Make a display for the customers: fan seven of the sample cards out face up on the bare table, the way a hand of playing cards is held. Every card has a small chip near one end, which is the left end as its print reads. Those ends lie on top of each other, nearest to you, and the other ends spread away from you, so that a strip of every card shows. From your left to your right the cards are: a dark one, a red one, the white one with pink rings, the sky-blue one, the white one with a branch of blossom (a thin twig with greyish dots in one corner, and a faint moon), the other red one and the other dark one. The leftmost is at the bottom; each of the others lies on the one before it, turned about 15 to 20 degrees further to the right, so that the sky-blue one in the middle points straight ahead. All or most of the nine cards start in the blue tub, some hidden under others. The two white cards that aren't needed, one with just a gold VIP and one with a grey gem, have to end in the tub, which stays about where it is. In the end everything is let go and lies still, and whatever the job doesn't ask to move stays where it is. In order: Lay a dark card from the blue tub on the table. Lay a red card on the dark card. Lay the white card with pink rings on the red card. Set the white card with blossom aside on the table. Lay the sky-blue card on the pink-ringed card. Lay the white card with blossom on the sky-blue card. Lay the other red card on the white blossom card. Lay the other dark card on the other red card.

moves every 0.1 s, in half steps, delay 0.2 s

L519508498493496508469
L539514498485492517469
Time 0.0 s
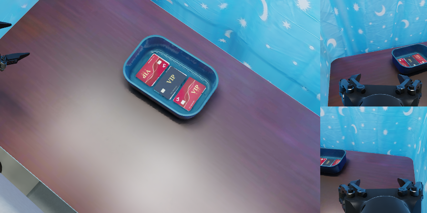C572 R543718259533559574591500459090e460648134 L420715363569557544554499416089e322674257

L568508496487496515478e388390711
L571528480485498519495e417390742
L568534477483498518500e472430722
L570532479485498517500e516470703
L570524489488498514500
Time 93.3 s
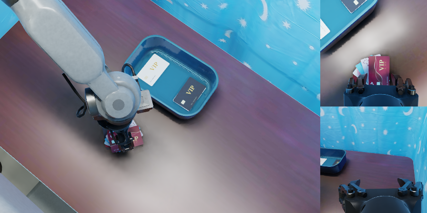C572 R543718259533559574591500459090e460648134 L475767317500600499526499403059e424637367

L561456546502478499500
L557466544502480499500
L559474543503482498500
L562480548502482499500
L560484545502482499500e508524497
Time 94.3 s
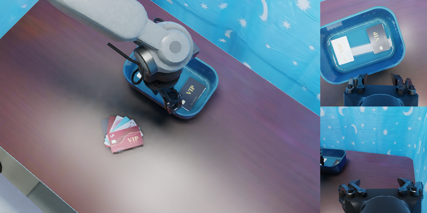C572 R543718259533559574591500459090e460648134 L502751336500600500559500419059e428635365

L553504535499480498500
L543510530500482500500
L535516526500482500500e512548483
L527518522500484500500e505558484
L520516512497486500500
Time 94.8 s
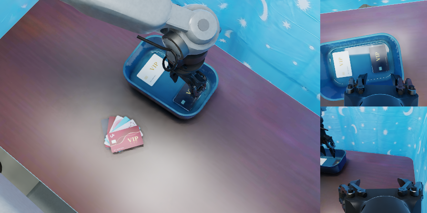C572 R543718259533559574591500459090e460648134 L514752345500600500572500430059e433642362

L513506507500494500500
L507508502500494500500e497534492
L503514500500490500500e493544491
L500518497497490500500
L500512503500492500500
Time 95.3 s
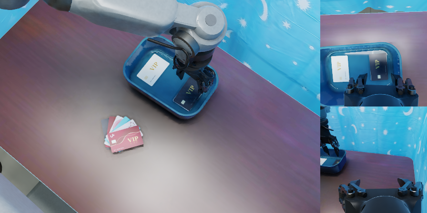C572 R543718259533559574591500459090e460648134 L518755347500600500577500436059e433652359

L501510504500492500500
L501512502498492501500e495528491
L501514502500492500500e496532488
L502510496
hold
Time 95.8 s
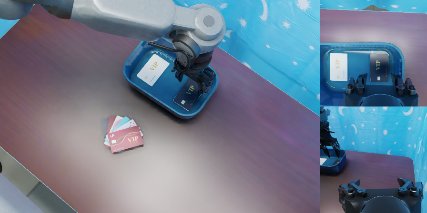C572 R543718259533559574591500459090e460648134 L518758348500600500582500442059e432657358

hold
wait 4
L501518502
L502534503
L498536501
L498530504
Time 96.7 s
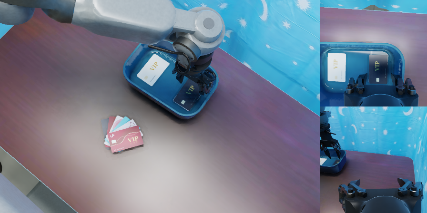C572 R543718259533559574591500459090e460648134 L519761348501600500582499443059e432660357

L500524503
L500522500e505520486
L500518500e503520488
L502514499498502501500
L501512502
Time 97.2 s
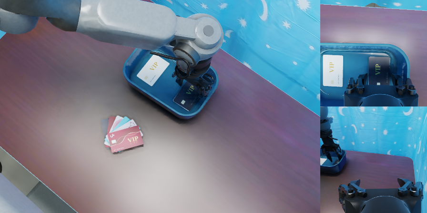C572 R543718259533559574591500459090e460648134 L518768349501600500582500443059e433664354

L501512502
L499510498
L499508498
L500508497
L500506500
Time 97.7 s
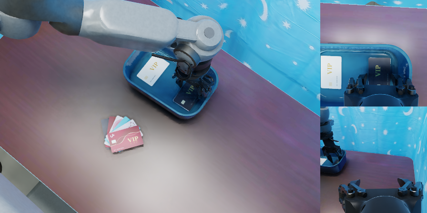C572 R543718259533559574591500459090e460648134 L519770349500600500582500443059e434665353

hold
hold
hold
L499500498500500500495
L499500498500500500495
L500500500500500500494
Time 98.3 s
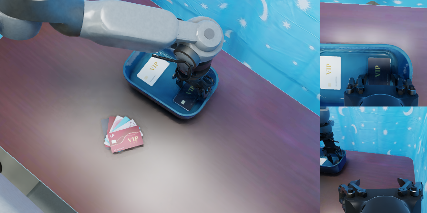C572 R543718259533559574591500459090e460648134 L519771349500600500582500443058e434666352

L500500500500500500494
L500500500500500500494
L500500500500500500495
L500500500500500500495
L500480500500500500507
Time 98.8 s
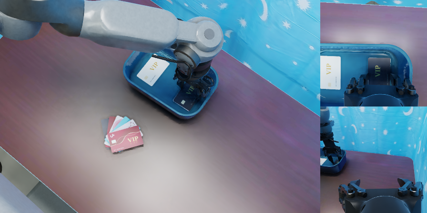C572 R543718259533559574591500459090e460648134 L519771349500600500582500443053e434665353

L500458500
L504430502500506500500
L505412504499510498500
L507416502500522497500
L505426504502534499500
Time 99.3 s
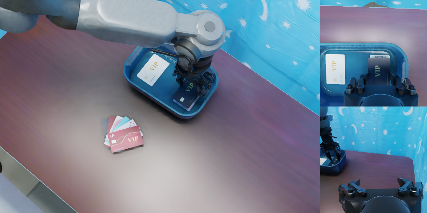C572 R543718259533559574591500459090e460648134 L518764348499600499581501441053e433663355

L503460500502522499500
L502484503502506499500
Le500490503
hold
L501498504
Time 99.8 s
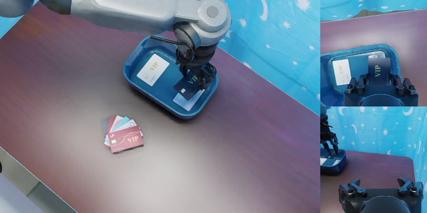C572 R543718259533559574591500459090e460648134 L519751349500600500570500429053e432656358

hold
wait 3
L485498487500514500500
L466500473500528500500
L448500462500530500500
L438498462502528503500
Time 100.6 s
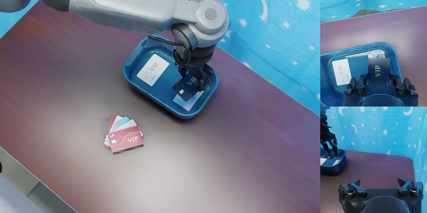C572 R543718259533559574591500459090e460648134 L517751347501600499565499424053e432652360

L441502457500524503500
L446500453500524500500
L442500454500524500500
L440500448498524501500
L441504447498524501500
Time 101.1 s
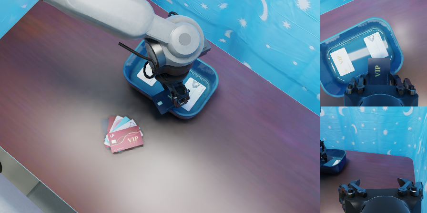C572 R543718259533559574591500459090e460648134 L503751337500600500547500412053e426643365

L439510451500524500500e487470510
L438512449500524500500e495462506
L439518457501526502500
L441528457498526501500
L446532456498522501500e510480497
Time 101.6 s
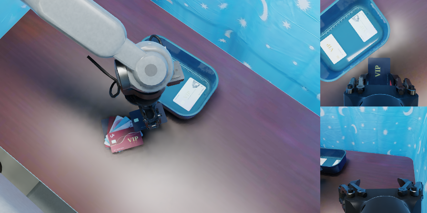C572 R543718259533559574591500459090e460648134 L490752326500600500528500404053e422638368

L451536460498522501500e527472492
L462532474501526502500
L467530480500520503500
L478520482500512503500e527480489
L485520487498510501500e537472486
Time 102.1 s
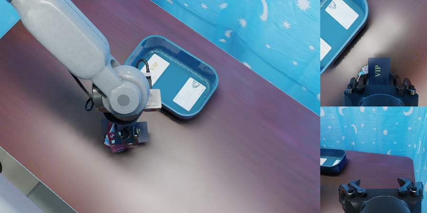C572 R543718259533559574591500459090e460648134 L479760318501600500507500400053e424636367

L492520499503512500500
L488522501501510502500
L494520495500508500500
L493518498500506500500e526484488
L495510496e530476487
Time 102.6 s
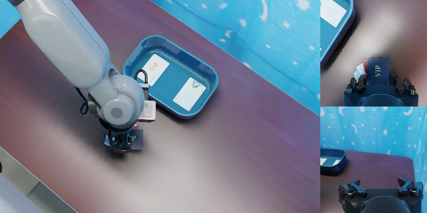C572 R543718259533559574591500459090e460648134 L476765315500600500498500400053e429633365

L499506506
L499510506
L500514500
L499516498e514502492
L498510497500500503514e514498492
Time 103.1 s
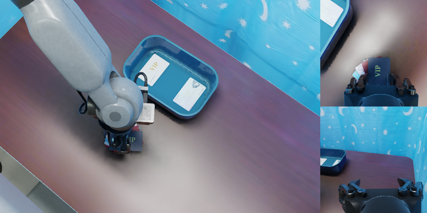C572 R543718259533559574591500459090e460648134 L476768315500600500496500400053e433632363

L497504502501500502506
L501500504
hold
hold
hold
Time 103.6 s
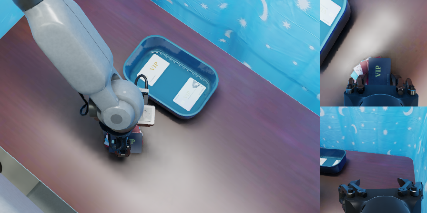C572 R543718259533559574591500459090e460648134 L476769314500600500496500400060e434631363

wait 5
L497478502
L495458504
L472444526
L447444546
L438460553e451424515
L442474543e470428503
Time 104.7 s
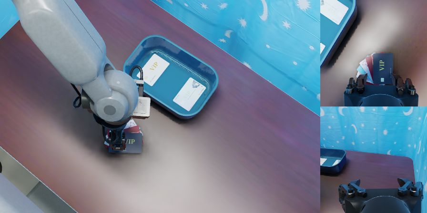C572 R543718259533559574591500459090e460648134 L472761319500600500496500400059e429625365

L444480548
L462488529
L464488525e491456495
L456484534e490442490
L448482550
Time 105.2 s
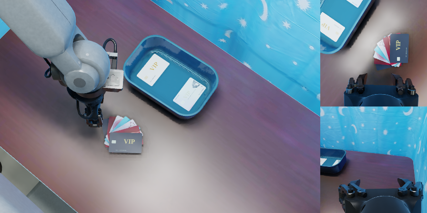C572 R543718259533559574591500459090e460648134 L460755329500600501496501400059e419612368

L451486541
L460488531e487458490
L467490523e507456482
L474490522
L483494511
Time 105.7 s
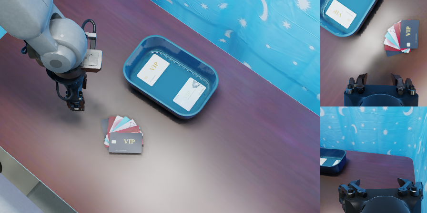C572 R543718259533559574591500459090e460648134 L449752339500600500496500400059e413600366

L489496509
L487496510e513480487
L487496510e516476485
L489496509
L489498506
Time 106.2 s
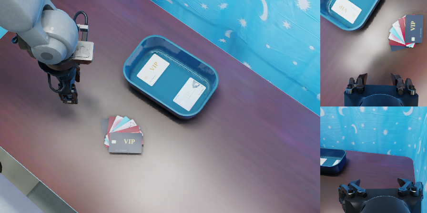C572 R543718259533559574591500459090e460648134 L445750342500600500496500400059e413595364

L491498505
L489496506
L492498503e507488492
L497498502e509492493
hold
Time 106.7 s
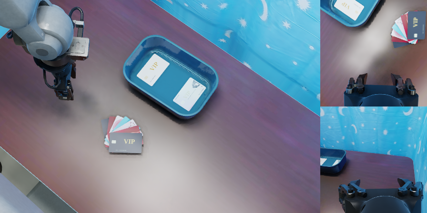C572 R543718259533559574591500459090e460648134 L443749344500600500496500400059e413593364

hold
hold
hold
hold
hold
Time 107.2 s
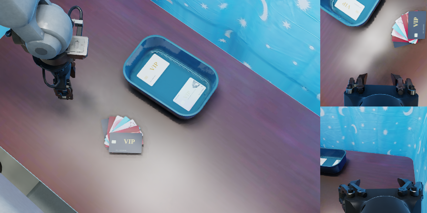C572 R543718259533559574591500459090e460648134 L443749345500600500496500400059e414592363

hold
hold
hold
hold
hold
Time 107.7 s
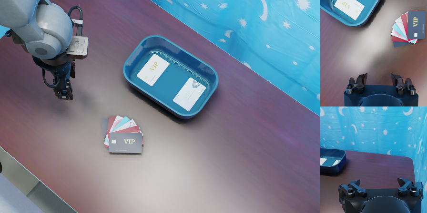C572 R543718259533559574591500459090e460648134 L442749345500600500496500400059e414592363

hold
hold
hold
hold
hold
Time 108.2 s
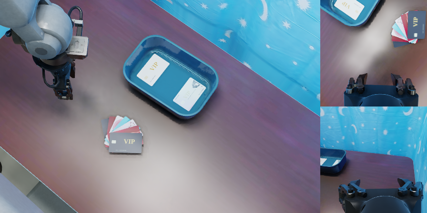C572 R543718259533559574591500459090e460648134 L442749345500600500496500400059e414592363

done
